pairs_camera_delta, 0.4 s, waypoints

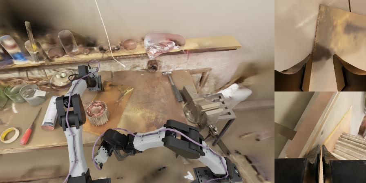R -193 264 816, -78 22 58, -50 -77 -39, 3. L -267 -20 1037, 26 -2 97, 96 -5 -26, 41. Camera 807, -3 -63 -78

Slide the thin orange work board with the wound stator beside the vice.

R: position x=+25 y=-4 z=+20 rotation rx=-0.1 ry=+5.4 rz=-0.1 grip=+1 | L: position x=+25 y=+21 z=+0 rotation rx=-4.6 ry=+5.0 rz=-0.6 grip=-1
